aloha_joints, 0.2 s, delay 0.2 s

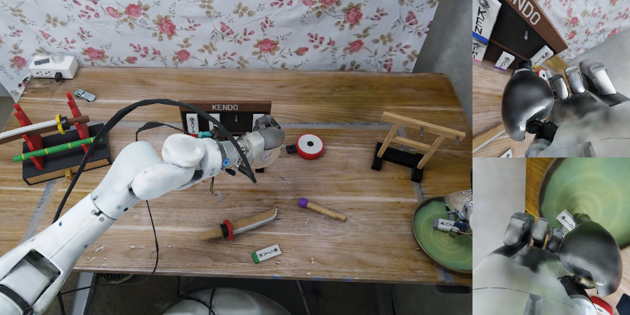R joints -92 -58 23 -109 -55 -7 41, 403 -569 44, -3 -8 -100, -93 37 0, 24, tips 32 -142 244, 31 -176 244, 29 -143 144, 51 -138 138, 63 -148 117. L joints 25 27 45 -115 136 -50 0, 577 -85 197, 93 1 -38, 1 -100 0, 39, tips -45 146 230, -45 196 230, -14 157 133, 6 160 130, 24 168 117. Camera 32 -28 877, 57 0 -82, -1 -100 0
[0.432, 0.470, 0.785, -2.015, 2.372, -0.878, 0.008, 0.41, -0.045, 0.146, 0.230, -0.045, 0.196, 0.230, -0.014, 0.157, 0.133, 0.006, 0.160, 0.130, 0.024, 0.168, 0.117, -1.600, -1.006, 0.399, -1.902, -0.953, -0.115, 0.708, 0.25, 0.032, -0.142, 0.244, 0.031, -0.176, 0.244, 0.029, -0.143, 0.144, 0.051, -0.138, 0.138, 0.063, -0.148, 0.117]

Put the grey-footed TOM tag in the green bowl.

[0.432, 0.470, 0.786, -2.015, 2.372, -0.878, 0.007, 0.40, -0.045, 0.146, 0.230, -0.045, 0.196, 0.230, -0.014, 0.157, 0.133, 0.006, 0.160, 0.130, 0.024, 0.168, 0.117, -1.599, -1.005, 0.398, -1.900, -0.955, -0.115, 0.706, 0.43, 0.029, -0.136, 0.247, 0.029, -0.182, 0.246, 0.029, -0.143, 0.144, 0.051, -0.138, 0.138, 0.063, -0.148, 0.117]
